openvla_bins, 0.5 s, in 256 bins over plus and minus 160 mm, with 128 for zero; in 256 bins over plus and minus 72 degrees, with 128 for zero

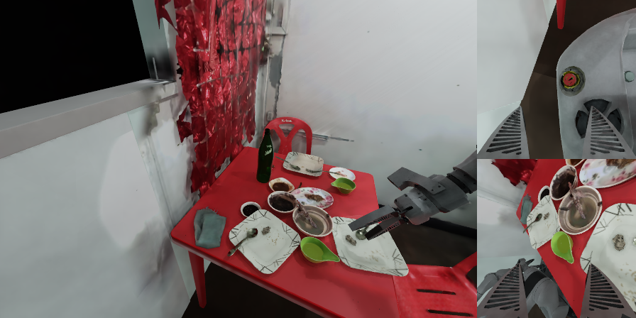R 359 212 561, -68 62 39, 71 42 57, 119. L -249 775 552, -5 73 69, 100 9 -3, 119. Base. Camera 648, 0 -84 -54

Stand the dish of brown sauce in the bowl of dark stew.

128 128 128 128 128 128 253 128 128 128 128 128 128 253 148 126 128
